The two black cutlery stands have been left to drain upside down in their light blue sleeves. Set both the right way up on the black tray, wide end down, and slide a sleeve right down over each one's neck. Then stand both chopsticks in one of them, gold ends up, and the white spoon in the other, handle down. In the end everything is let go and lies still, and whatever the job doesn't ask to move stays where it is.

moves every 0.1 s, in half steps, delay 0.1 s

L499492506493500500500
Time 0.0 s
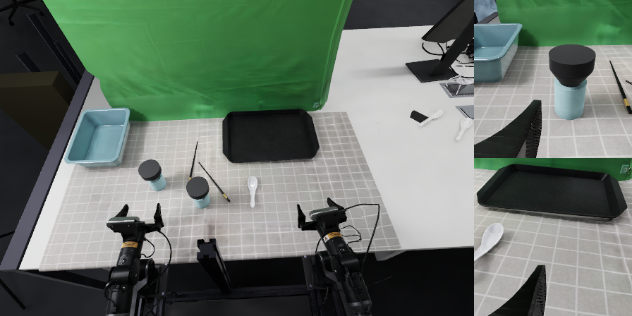C557 R559704333485536592598497517100 L418701331492518598599509507100

L498484511485498498500
L497472527473498497500
L495466539465498495500
L493470557461496495500
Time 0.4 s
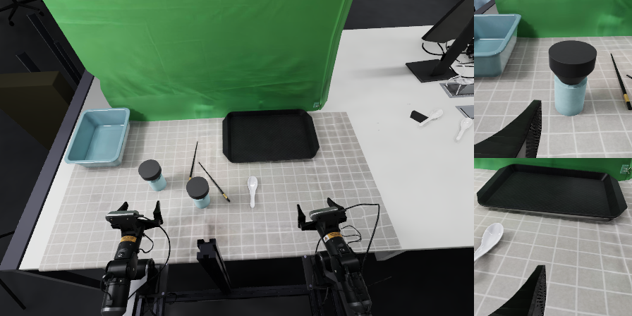C557 R559704333485536592598497517100 L418698334491531595599510506100

L491476567458496495500
L491490572459496493500
L493498568464496494500
L493502557473496495500
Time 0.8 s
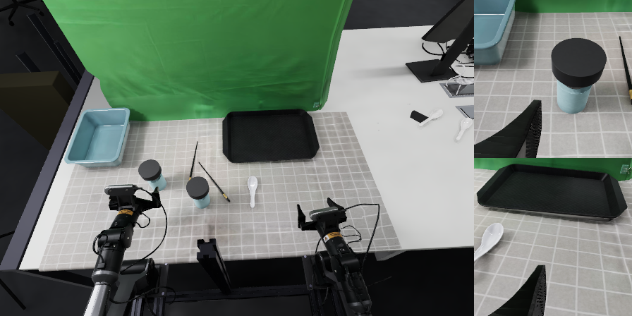C557 R559704333485536592598497517100 L417695343490550586599509506100

L495506546479496496500
L495508539483496497500
L494508532485498498500
L497506527488498497500
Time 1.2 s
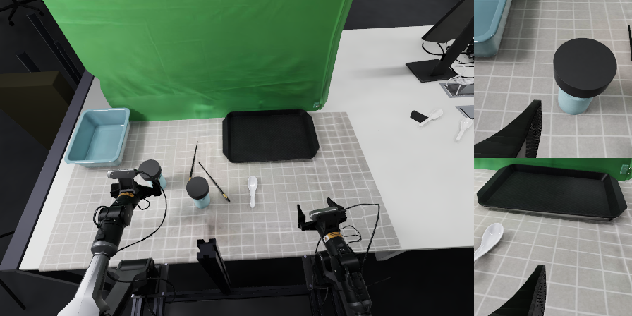C557 R559704333485536592598497517100 L416697351490562578599508507100

L498504522489498498500
L499504521492498497500
L497506520492498497500
L497506520494498499500
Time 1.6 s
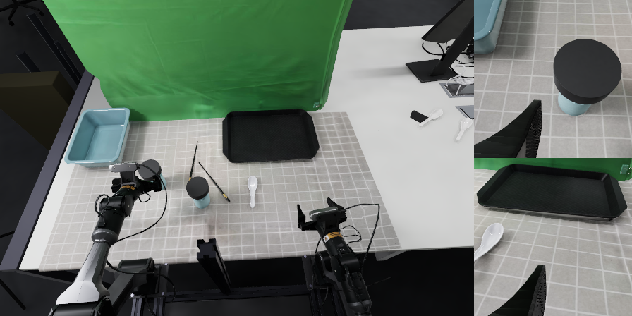C557 R559704333485536592598497517100 L416698354490565575599508507100

L497504517494498499500
L497502512
L497500508
L500500504
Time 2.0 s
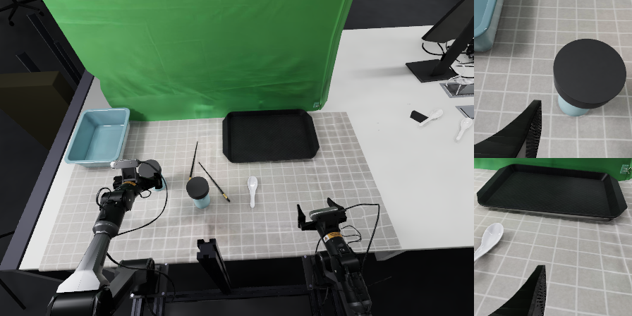C557 R559704333485536592598497517100 L415699356490568572600507506100

hold
hold
hold
hold
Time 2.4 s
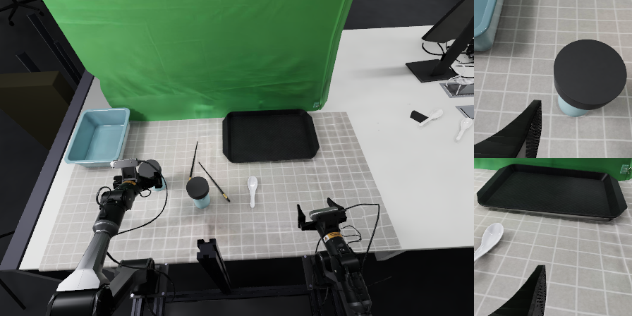C557 R559704333485536592598497517100 L415699356490568572600507507100

hold
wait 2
L497516520
L495534539
L494542555
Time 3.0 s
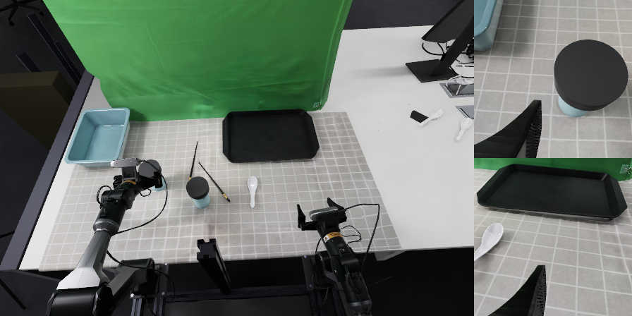C557 R559704333485536592598497517100 L415700357490569572599507507100

L494546560
L494542555507498500500
L494538551507498500500
L496530540
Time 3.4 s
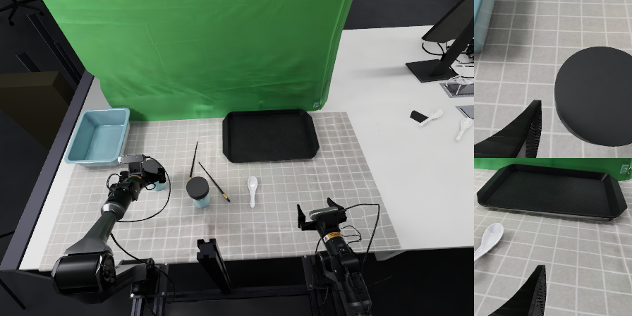C557 R559704333485536592598497517100 L414709366490570571599507507100

L498522529
L498510518
L498500511
L500494507
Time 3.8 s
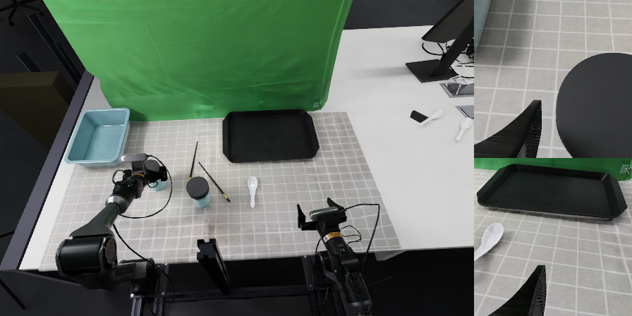C557 R559704333485536592598497517100 L414714370489569571599507508100

L500494504
L500494504
L500494504
L501496503503500499460
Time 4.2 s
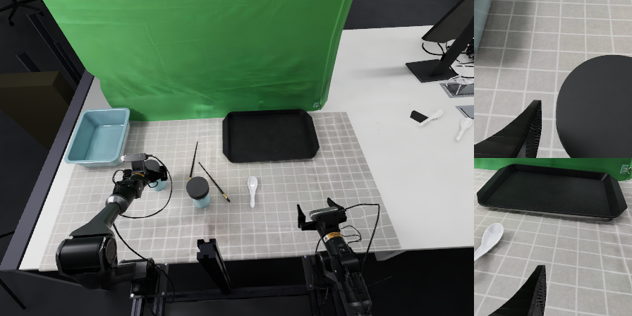C557 R559704333485536592598497517100 L414713370489569572599507508100

L502498501501500498460
L500498500501500498460
L500498500500500500460
L500498500500500500460
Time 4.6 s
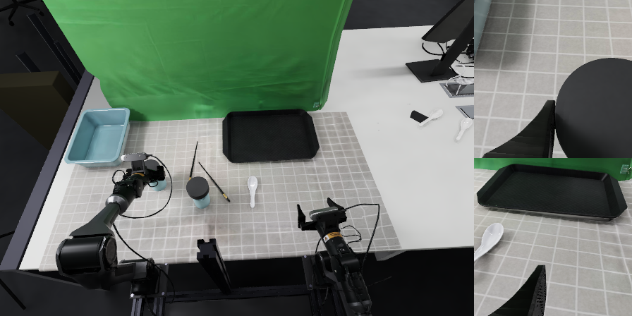C557 R559704333485536592598497517100 L414713371490568572599507507080

L500500500500500500460
L500476500
L500452500
L498426499
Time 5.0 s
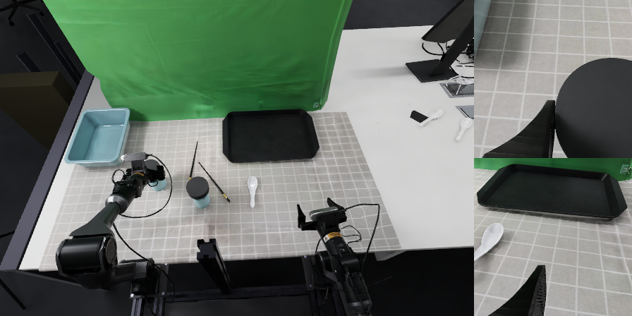C557 R559704333485536592598497517100 L414711371490569572600507507080

L499410497
L499410494
L499414494
R494492501497500508500 L497420493
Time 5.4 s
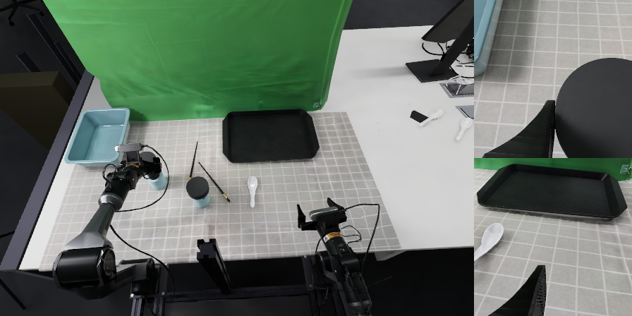C557 R559704333485536592598497517100 L414699372490568572600507507080

R490484501495502516500 L497424493
R482468503491502530500 L509430494500498496490
R475458506487502539500 L519436496501498491490
R472454506484504544493 L542454500504498479490
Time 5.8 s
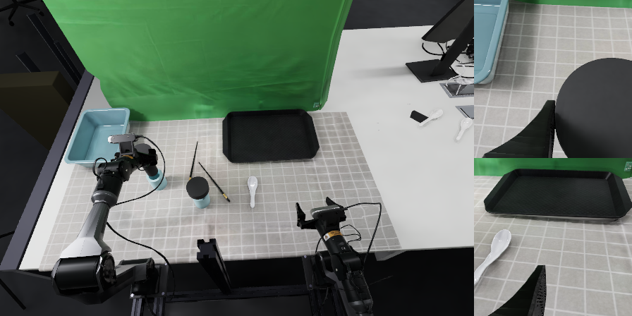C557 R557700334481537591598510516100 L415686372491568572600505508080

R471454508483504546493 L563472504507496466490
R468456510480504547494 L580480505506496457490
R467456512480504547500 L587480507506494452490
R467454512480504547500 L589478508506492449490
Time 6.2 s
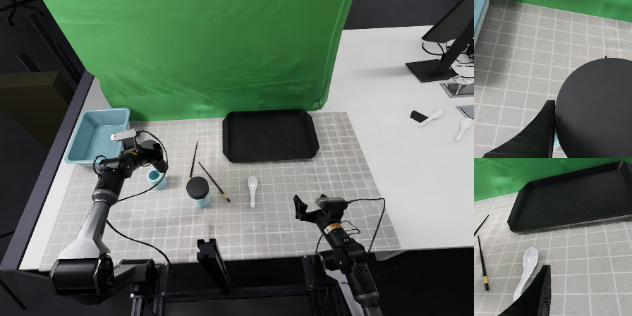C557 R552693335475539589594532512092 L424683373500568573599489510080

R465454514479506546500 L587476507506492449490
R463456514477504545494 L587476505504492448490
R462456516477504545494 L585476503501492449490
R459458517477504545495 L584478501497492448490
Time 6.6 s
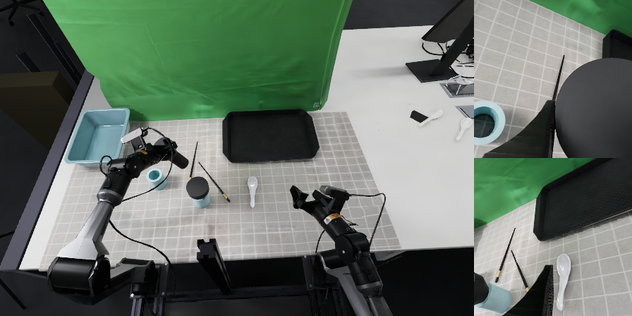C557 R547686337467541585582556505087 L439679373515565574592462514080

R459458517475506543500 L582480497494492449490
R458458519475506543500 L580478496494494449490
R457460520474506542500 L580476493493494451490
R458462521473506540494 L578476492491494450490
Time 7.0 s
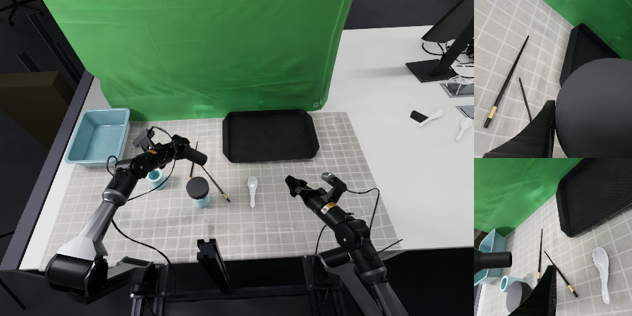C557 R539678340457543580562578492084 L453675373531561573575437521080

R459460524474506538494 L577478489488492450490
R457462523473506540494 L576478488486492451490
R453462523470504540500 L572478486485492453490
R450464523470504540500 L572478483483494452490
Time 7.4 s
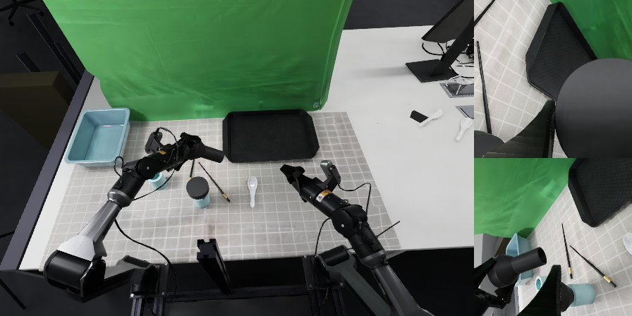C557 R533672343452543576546586480077 L464672371542557570558423528080

R449464522468504539500 L570476482482494453490
R449466522468504539500 L568476481480494452490
R449468522468504537500 L565476479479494454490
R464480516477502526500 L544482485487496468490
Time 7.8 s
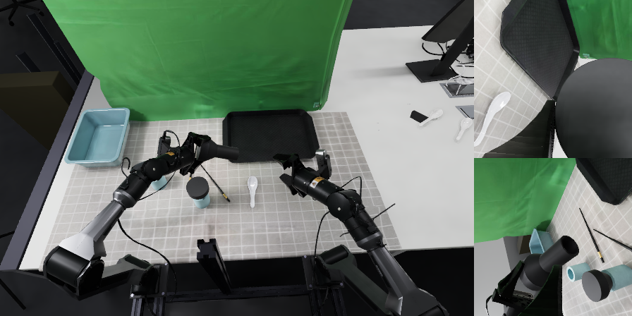C557 R524665348443544570523590462076 L475667368555552566533415541080

R465482514479500522500 L539484487486496473490
R467484512480500521500 L537486486485496474490
R465482514479500522500 L540486485485498474490
R476488509486500515500 L528488489490498482490
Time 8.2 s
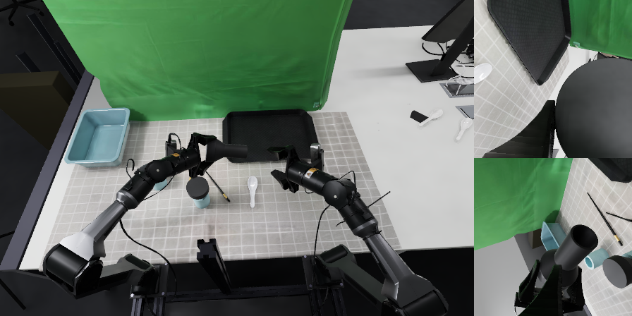C557 R519662350438544566512587453076 L481665366560549563519415548080

R479490508487500513500 L524488491493500484490
R480492506488500511500 L521488492493500484490
R480492506488500511500 L522488490492500486490
R480492506488500511500 L522490490492500486490
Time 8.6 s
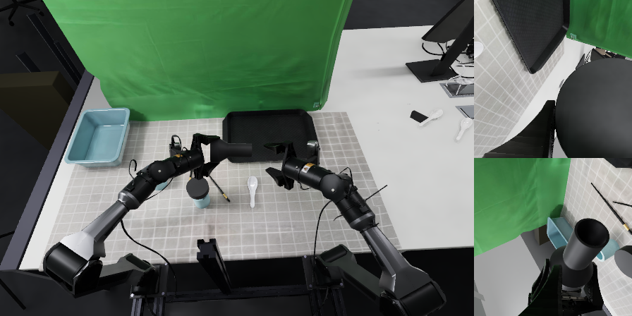C557 R516660351436543564505585448076 L484664365563547561512416552080

R483494504490500508500 L519492493495500490490
R483494504490498508500 L518490494495500490490
R482494506490498508500 L517492492495500490490
R485496505491498506500 L516492493495500490490
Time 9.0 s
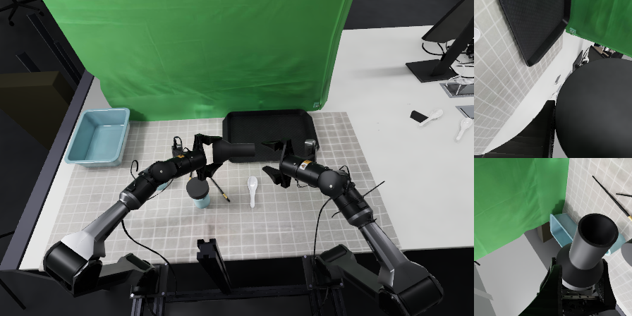C557 R514659352434543562501583444076 L485663364565546560508417555080

R489498503493500503500 L512492496497500493490
R493500500 L508494498
R496500500 L507496497
L506496499
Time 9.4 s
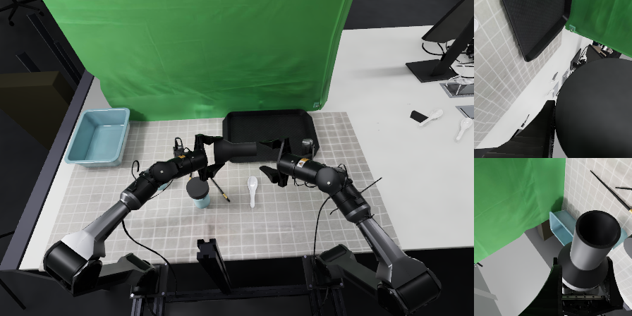C557 R512659353434544561499581441076 L486663363566545560505418557080

L506494499
L504496498
L503496499
hold
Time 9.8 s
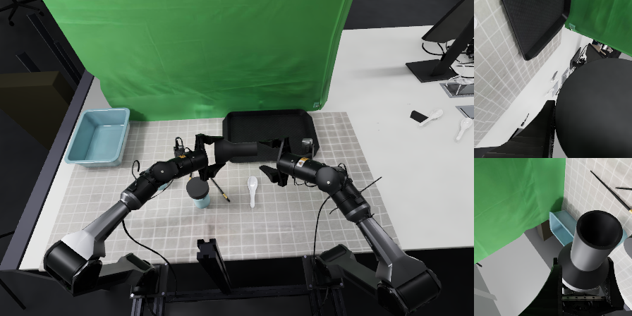C557 R512659353434544561499581441076 L487662363567545559505418557080

hold
hold
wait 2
R489508514
R478516528
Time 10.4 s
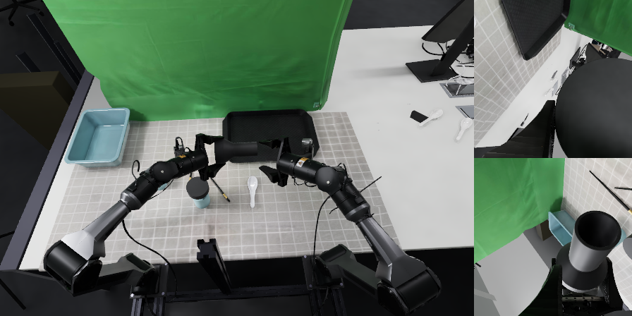C557 R512659353433544560500580441076 L487662363567545560505418556080

R471518539
R472516541
R475510536
R478502528505502503500
